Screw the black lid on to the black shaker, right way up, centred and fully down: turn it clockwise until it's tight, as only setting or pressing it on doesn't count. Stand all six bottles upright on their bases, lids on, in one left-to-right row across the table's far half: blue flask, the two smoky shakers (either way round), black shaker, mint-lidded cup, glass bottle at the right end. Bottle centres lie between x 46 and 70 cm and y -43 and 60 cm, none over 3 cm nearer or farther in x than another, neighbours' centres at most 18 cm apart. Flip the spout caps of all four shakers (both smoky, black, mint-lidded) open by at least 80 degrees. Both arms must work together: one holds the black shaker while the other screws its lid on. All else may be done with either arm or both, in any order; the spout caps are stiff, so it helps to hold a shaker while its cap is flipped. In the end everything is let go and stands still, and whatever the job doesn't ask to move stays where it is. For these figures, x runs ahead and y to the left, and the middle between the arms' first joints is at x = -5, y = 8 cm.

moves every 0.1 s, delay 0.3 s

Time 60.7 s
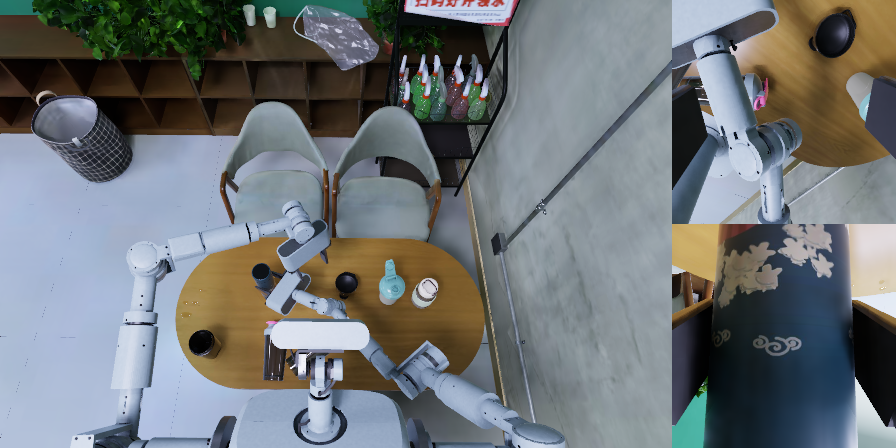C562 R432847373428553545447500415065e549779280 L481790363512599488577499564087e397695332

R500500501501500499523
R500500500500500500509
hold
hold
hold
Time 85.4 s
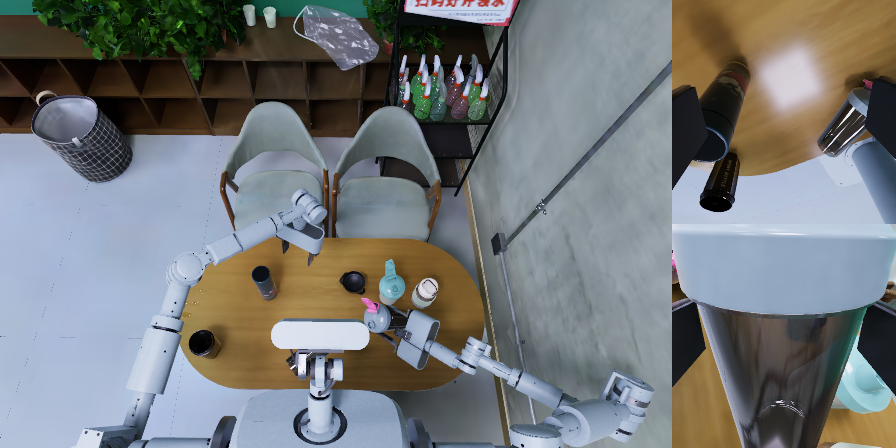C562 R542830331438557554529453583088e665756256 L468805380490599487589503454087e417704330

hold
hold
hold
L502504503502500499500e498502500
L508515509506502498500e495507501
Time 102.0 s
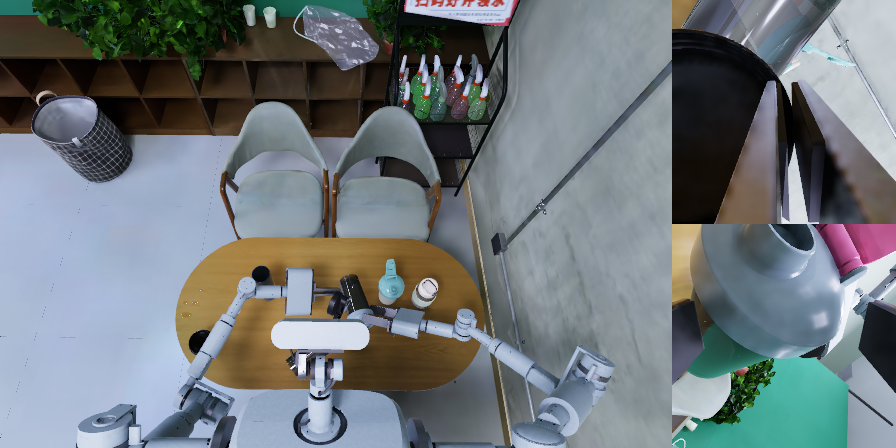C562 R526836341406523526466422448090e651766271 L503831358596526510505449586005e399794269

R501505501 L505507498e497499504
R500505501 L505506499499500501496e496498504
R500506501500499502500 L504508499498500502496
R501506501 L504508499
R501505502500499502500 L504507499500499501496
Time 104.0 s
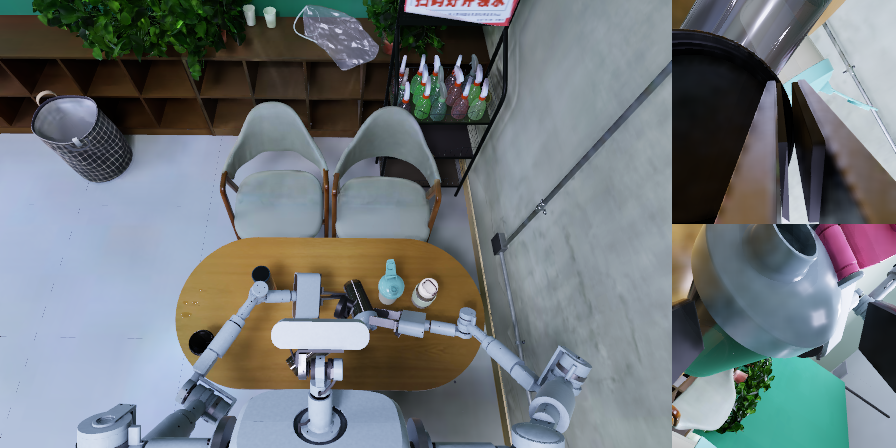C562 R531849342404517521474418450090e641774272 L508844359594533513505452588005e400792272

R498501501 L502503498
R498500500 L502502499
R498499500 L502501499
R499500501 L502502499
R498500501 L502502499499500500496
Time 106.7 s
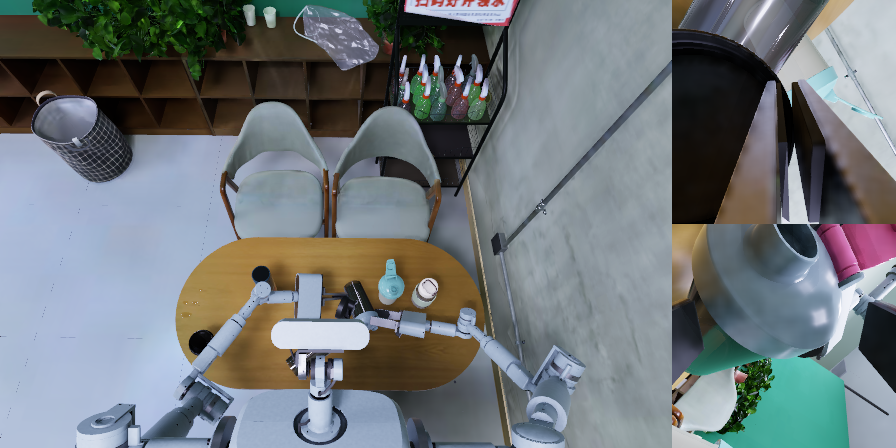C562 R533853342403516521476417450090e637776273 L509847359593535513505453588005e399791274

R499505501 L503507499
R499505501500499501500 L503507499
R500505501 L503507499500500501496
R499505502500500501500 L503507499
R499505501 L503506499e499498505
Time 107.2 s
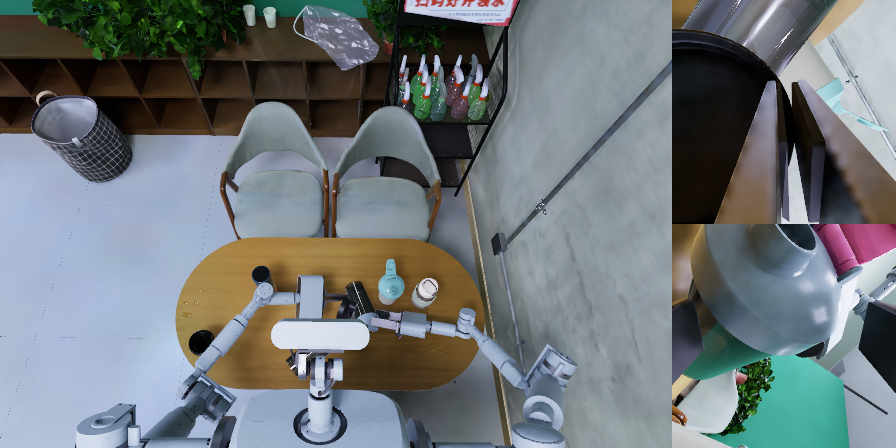C562 R534857342403515519478416450090e633778275 L510850359593535514504454589005e401791275

R498505501500500501500 L503506500499500501496e499497505
R498505501 L501508499
R499502501 L500504499
R500499502 L499501498
R502498502 L498500498
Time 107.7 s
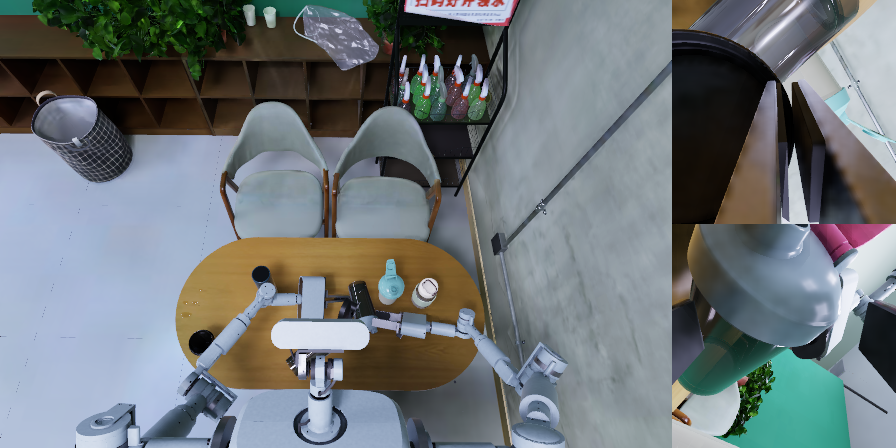C562 R534860342403514519478416451090e629780276 L511854359592537514505455589005e402790276

R502498502 L497500498
R503498502 L496500498
R504499502 L496500498
R507500500 L497496499
R508499499 L497492499e488500499
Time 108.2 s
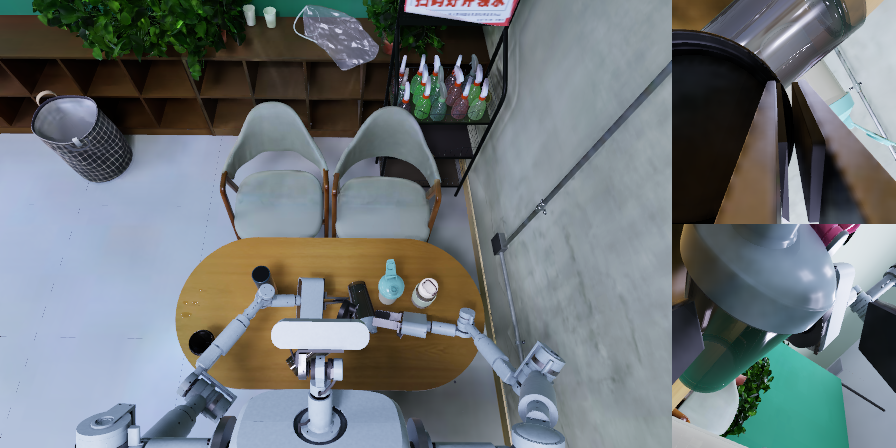C562 R535859343403512519480416450090e628780277 L509855358592537513506455589005e401791276

R508500499 L497493499e489500499
R507499499 L498495499
R506498499 L500493499
R505498499 L499493499
R505498499 L499494499
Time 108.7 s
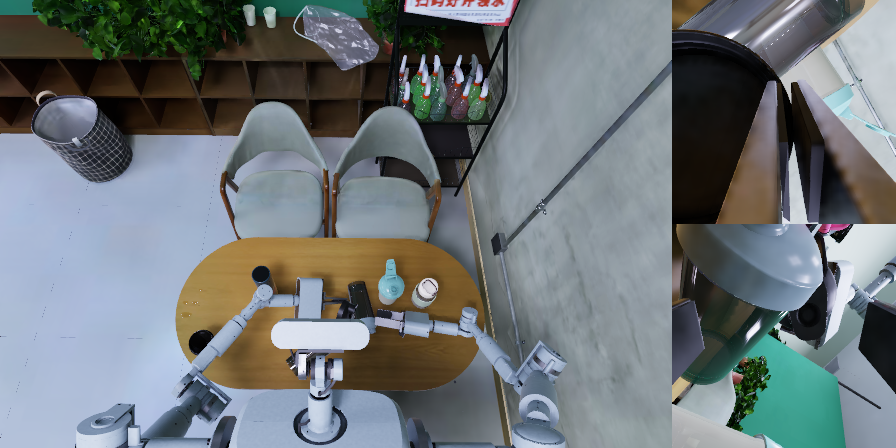C562 R537858343402511519481416449089e629779277 L509852357592537513506455589004e397791275

R505498499 L499495500
R503499499 L500497500
R503494499 L500493500
R504489499 L499488499
R505487499 L498487499
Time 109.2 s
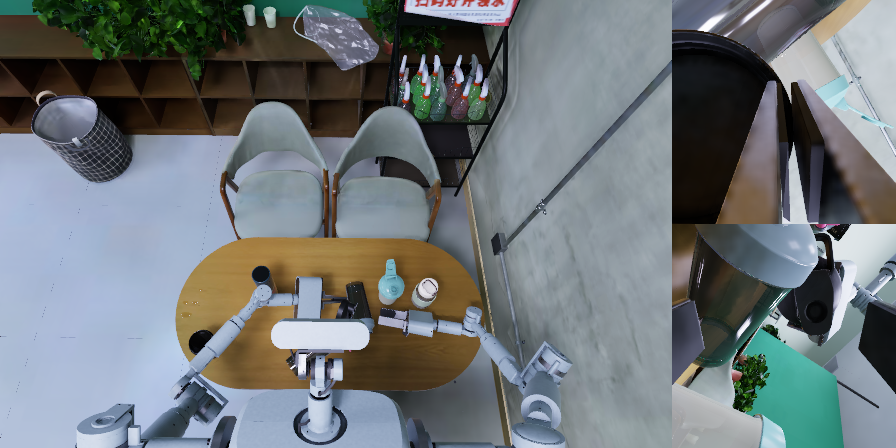C562 R540856343402511519481416449089e632778276 L508849357592537513506455589004e395791274

R504492499 L499492500
R502498499 L500498500
hold
hold
hold
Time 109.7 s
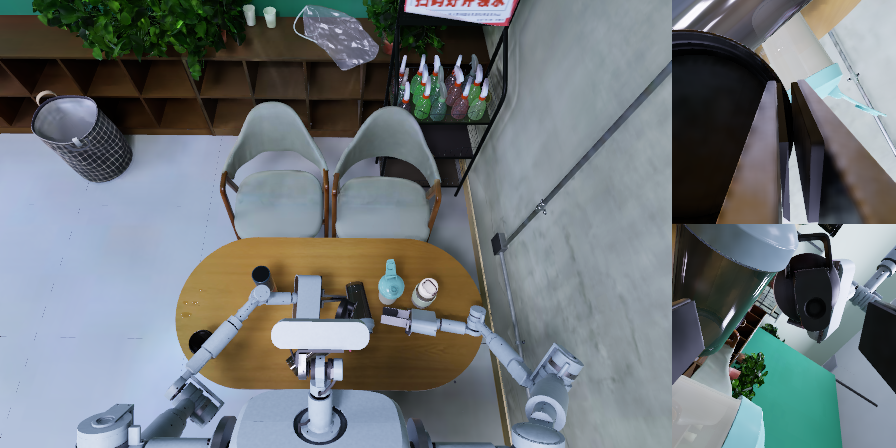C562 R541851343402511519481416449089e637776275 L508844357592537513506455589004e392791274

L496494500502502501497e495499502
L485479499506509503497e483494510
L470464495510517508497e468487520
L454456491514522513497e455480526
L439457484516524518497e448473527
L426464480515524523497e445468525
L420471479513522525497e449465522
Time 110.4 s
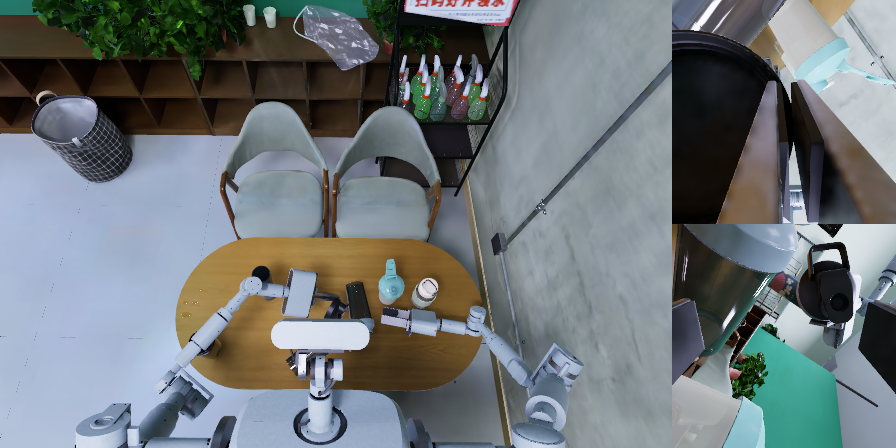C562 R541851343402511519481416449089e637776275 L496831352588546496532446578004e381786280

L422476482512517524497e455466516
L436482487509512520497e465472510
L460489493505507512497e480483506
L485496499502502504497e493493502
L498499500
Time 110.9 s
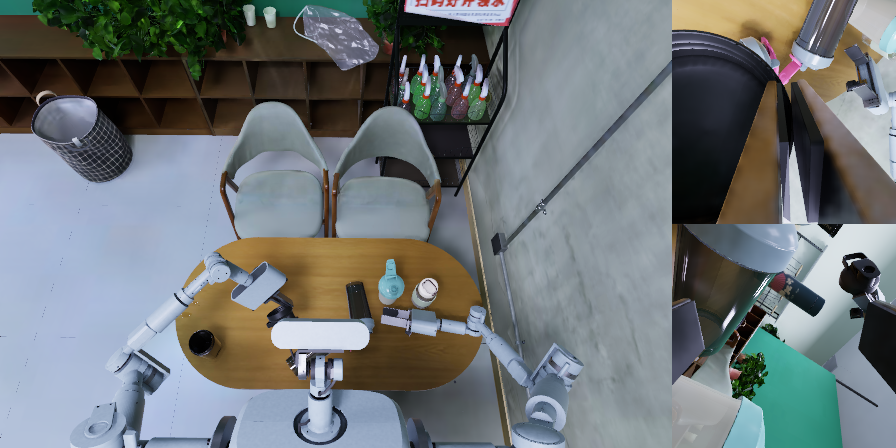C562 R541851343402511519481416449089e637776275 L456817341556581482578457546004e358772290

hold
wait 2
R498498502498501501500e499501500
R494493506493505504500e501502495
R490488510487510507500e504503488
R487483513481513510500e508504483
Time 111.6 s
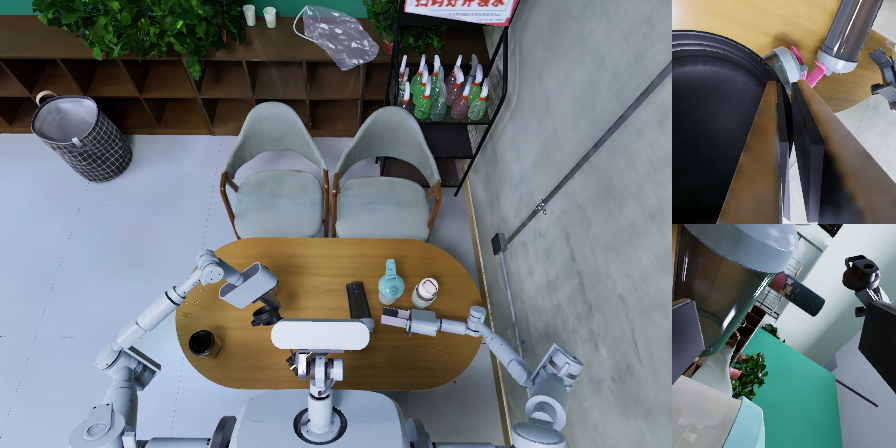C562 R541851343402511519481415450089e637776273 L452815341552584483580459543004e354768291

R487479513476515513500e510503479
R488477512472517515500e512503476
R490476509469517517500e512502474
R493477504468515519500e512501474
R495480499469513519500e511500476
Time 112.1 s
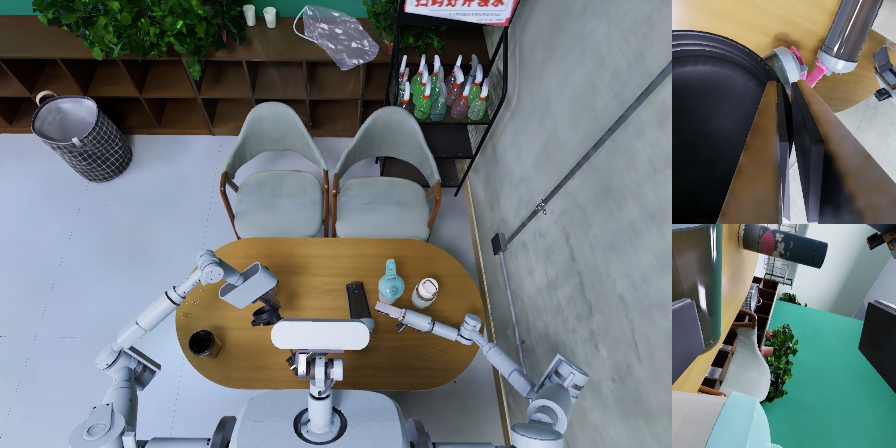C562 R534841351409503542493400493089e640778265 L452816341552584483580459543004e354768291

R496484496471511517500e510499478
R496488493475509515500e509499481
R497491493481507511500e506498486
R498495495489503506500e504499492
R500498498497501502500e501500497
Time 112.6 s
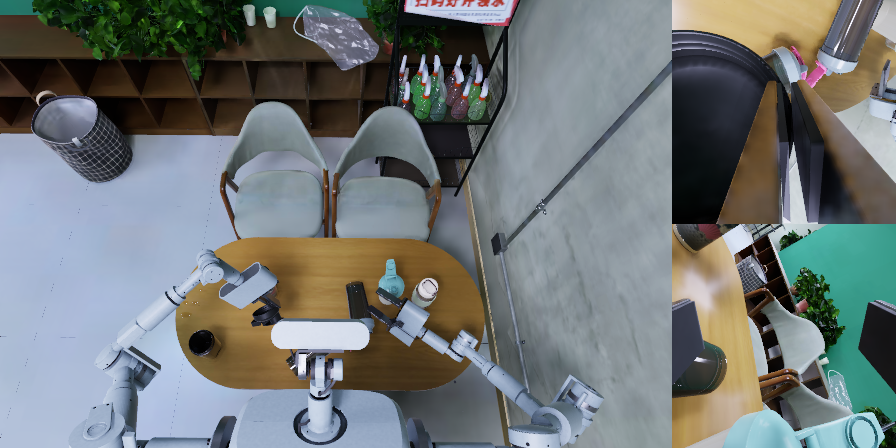C562 R531831351421505561530416546089e646778254 L452816341552584483580459543004e354768291

R500500499
hold
hold
hold
R499500501498500501500e500500501
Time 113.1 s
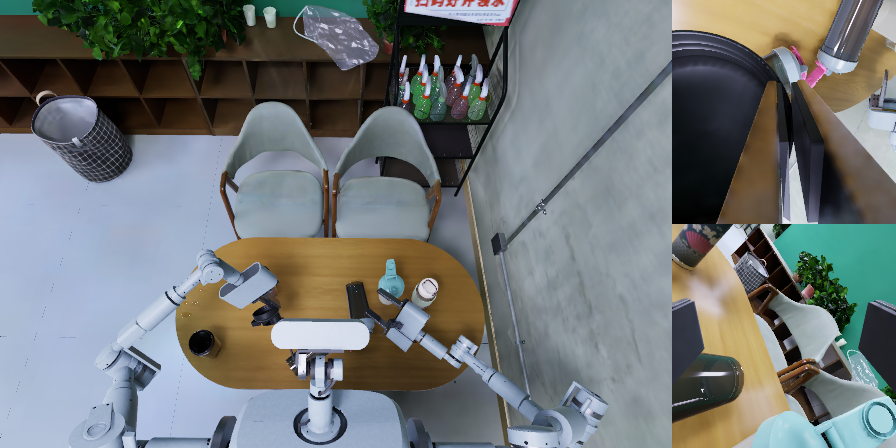C562 R531830350423507563537423553089e647778251 L452816341552584483580459543004e354768291

R496503503493501502500e498501501
R492506505488504503500e496503501
R488508506483506505500e494505502
R485510505479507507500e491506502
R485511505476508508500e490507502
R485510503475510508500e490507502
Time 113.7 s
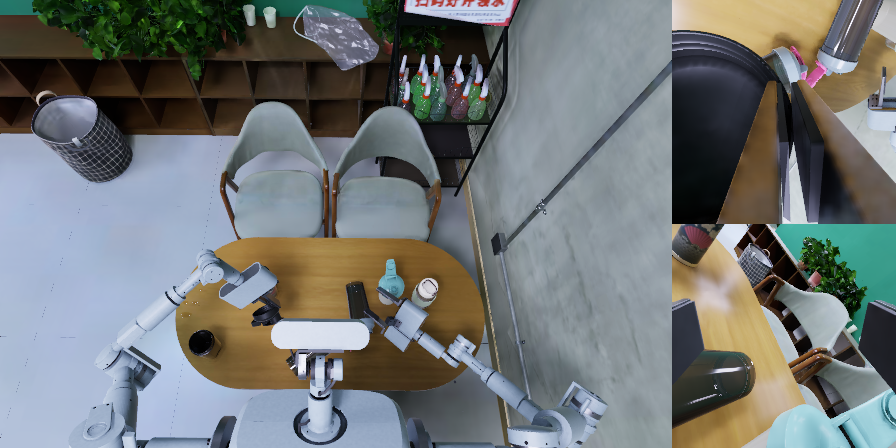C562 R529834352426515566543435563089e645779251 L452816341552584483580459543004e354768291

R487508501475512508500e489507502
R488508498474513509500e489507503
R490506497476513508500e490506503
R492505495479513508500e490506502
R494504494481512507500e491505502
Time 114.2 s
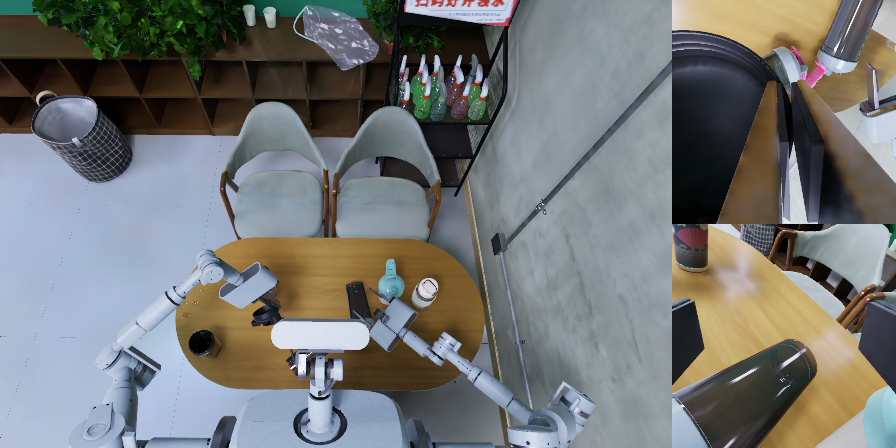C562 R522841353437539567565479573089e640782252 L452816341552584483580459543004e354768291

R496502493484510505500e492504502
R497500495489508504500e494503501
R498500497494505503500e497502500
R500500499498502501500e499501500
hold
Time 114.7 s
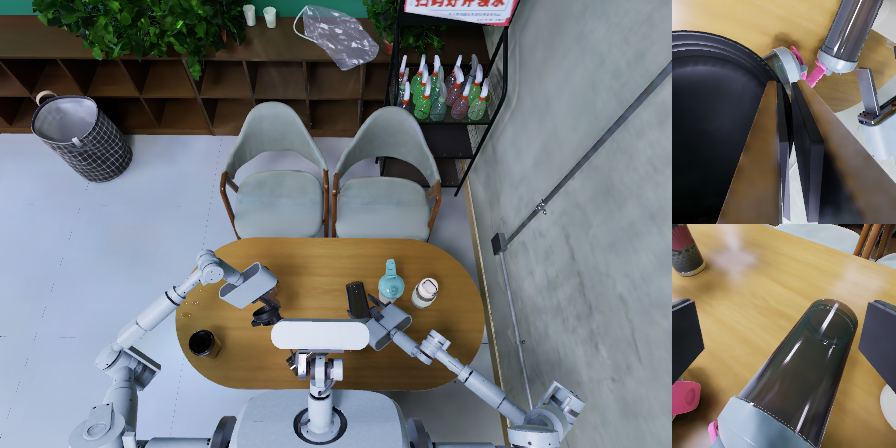C562 R519843349445554564579509560089e636785253 L452816341552584483580459543004e354768291

hold
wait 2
R500501501498501500500e499500501
R502506503495504499500e494502504
R503510506492507499500e489504506
R503514505488509498500e484506509
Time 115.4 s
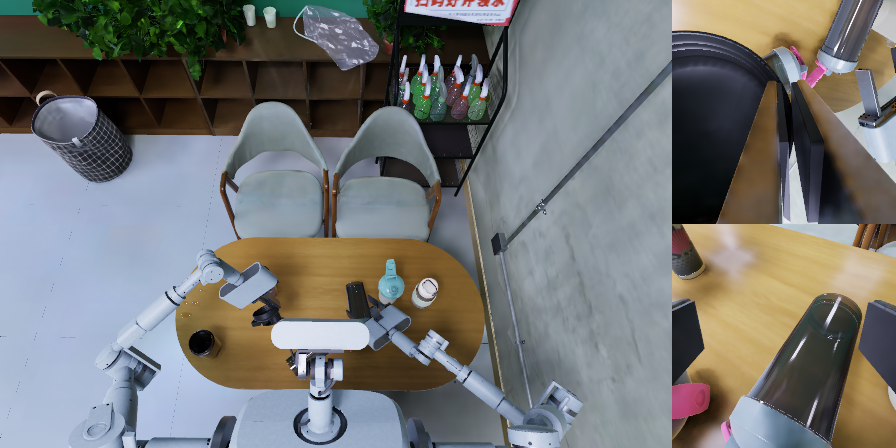C562 R519843349446556563580512558089e634785254 L452816341552584483580459543004e354768291

R504515504486511497500e480507511
R504514501485513497500e478507513
R504513497484513497500e477506513
R503509495484512497500e477506513
R502506493485511497500e478505513
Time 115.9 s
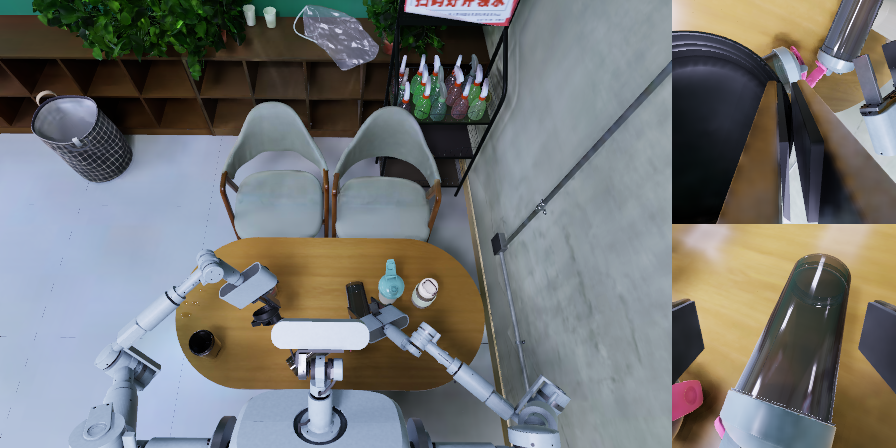C562 R522850351459570559589518541089e628788257 L452816341552584483580459543004e354768291

R501504491488510497500e481503511
R500502492491507498500e486502508
R499500495495504499500e491501505
Re496501502
hold
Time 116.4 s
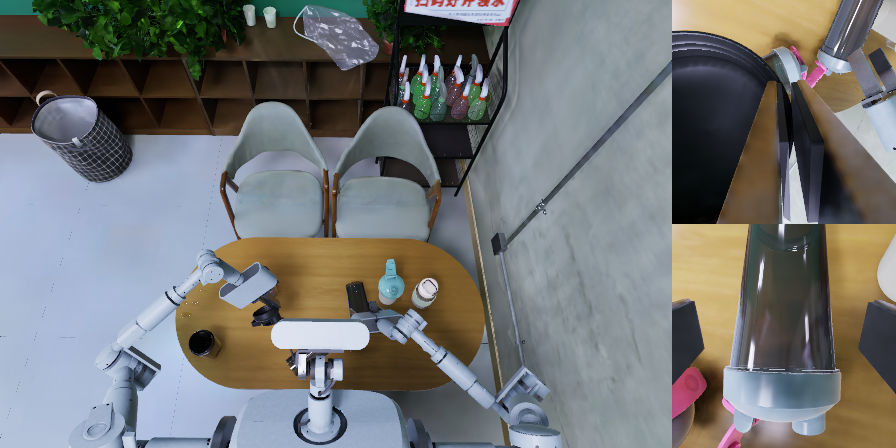C562 R524855347476587544597519515089e617790263 L452816341552584483580459543004e354768291

hold
hold
hold
R499505502
R498511505500499500500
R497513505
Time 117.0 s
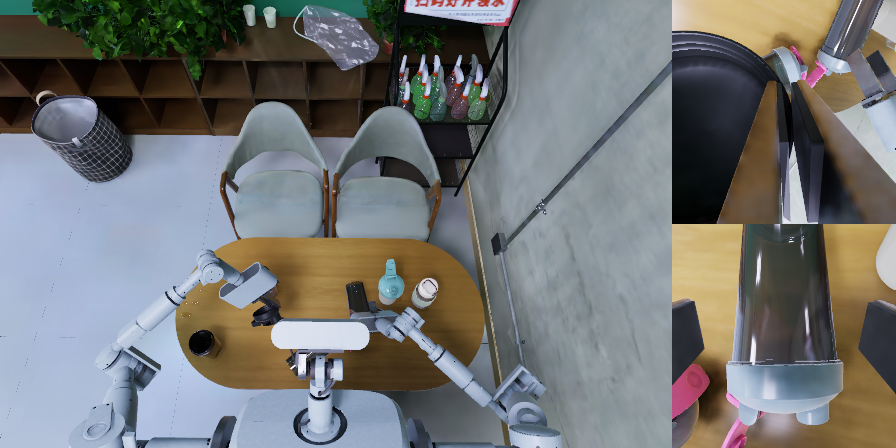C562 R524855346477587543597519513089e615791264 L452816341552584483580459543004e354768291

R498512505499499500500
R497512505
R498510505500499500500
R498510505
R497511506
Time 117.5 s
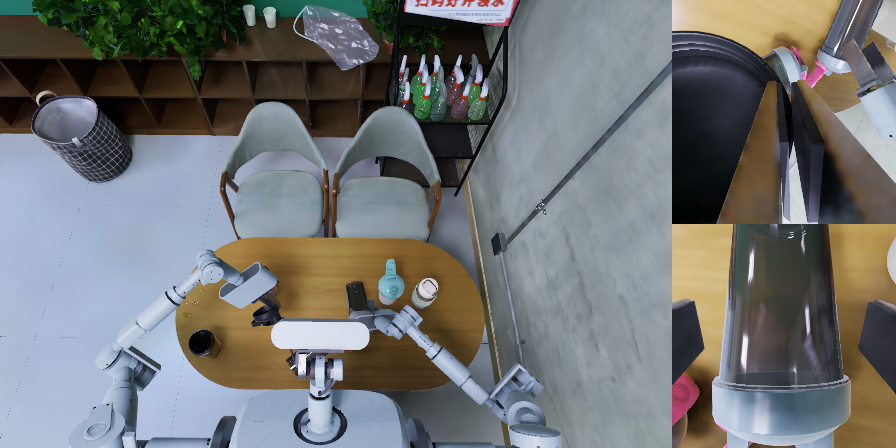C562 R523861349477588542597520513089e613791265 L452816341552584483580459543004e354768291

R497512505
R497512505
R497511505
R497509504
R498506502
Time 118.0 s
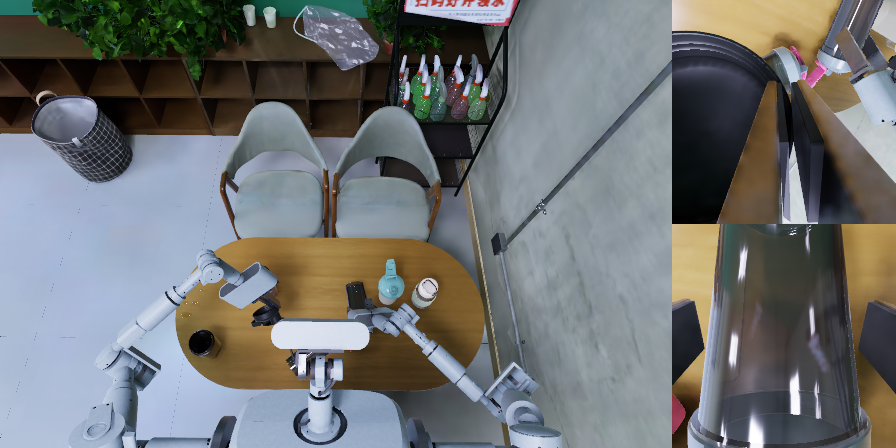C562 R522868352476588542597520514089e610791266 L452816341552584483580459543004e354768291

R499503501
R499503502
R499502501500500500460
R500500500500500500460
R500500500500500500460
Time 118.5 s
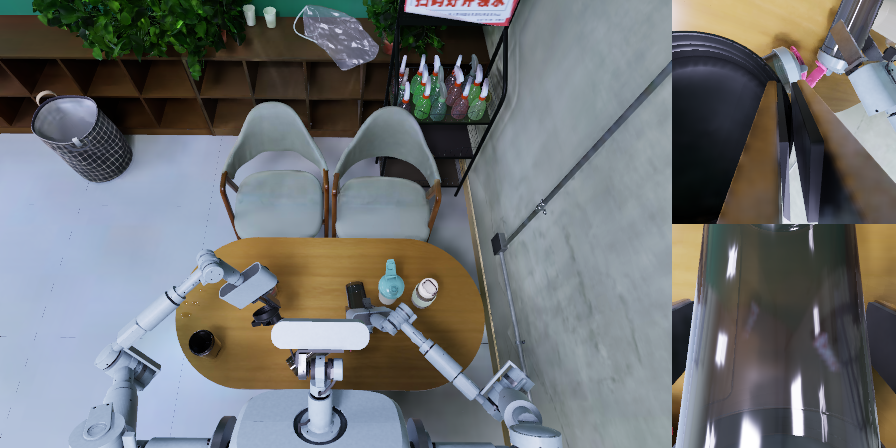C562 R521871354476588542597520514089e608791267 L452816341552584483580459543004e354768291

R500500500500500500460
R501500500500500500460
R500494500
R500488500
R500486500
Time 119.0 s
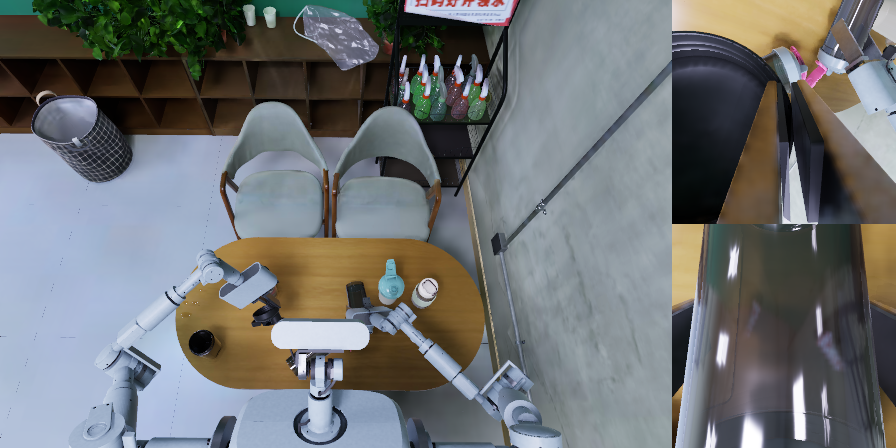C562 R521871354476588542597520514081e608791267 L452816341552584483580459543004e354768291

R500486501
R500486501
R500487500
R500493501
hold
